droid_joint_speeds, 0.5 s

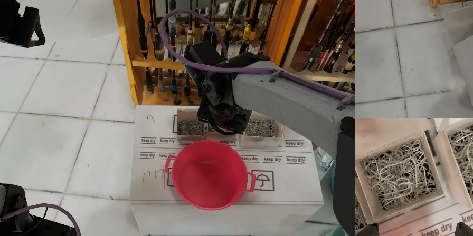R joints 46 113 87 -50 21 50, 340 -46 113, 41 -8 -91, -13 -99 3, 45. L joints 13 74 90 -78 5 11, 275 362 312, 48 2 -88, 2 -100 -2, 90. Camera -73 -47 676, 56 16 -82, 27 -96 0

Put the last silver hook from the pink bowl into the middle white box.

[0.00, 0.00, 0.00, 0.00, -0.01, 0.00, 0.49, 0.00, 0.00, 0.00, 0.00, 0.00, 0.00, 0.00]
